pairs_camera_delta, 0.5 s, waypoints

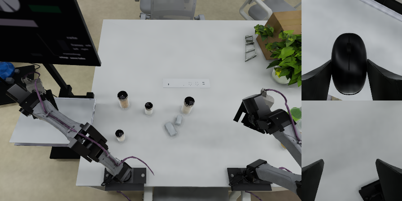R 451 98 928, 26 -6 96, 88 42 -21, 87. L -478 46 918, -29 -5 96, 91 -33 26, 55. Camera 1064, 1 -46 -89

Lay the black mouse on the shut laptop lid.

R: position x=+0 y=+0 z=+0 grip=+1 | L: position x=-39 y=+27 z=+36 rotation rx=+2.4 ry=+3.0 rz=+2.6 grip=-41
